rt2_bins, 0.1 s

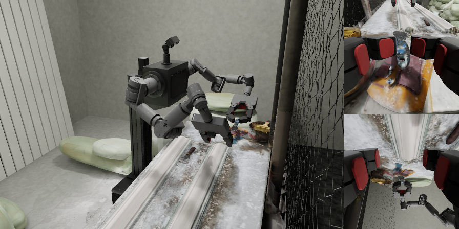R 535 -254 121, 0 71 -71, -100 0 0, 106. L 533 173 88, 3 -94 -35, -100 -2 -4, 3. Base. Head 8 52. Camera 974 -1779 853, -41 85 -34, 90 43 0

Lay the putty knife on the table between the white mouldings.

0 128 128 128 128 128 128 0 129 128 128 128 128 128 255 128 128 128 128 128
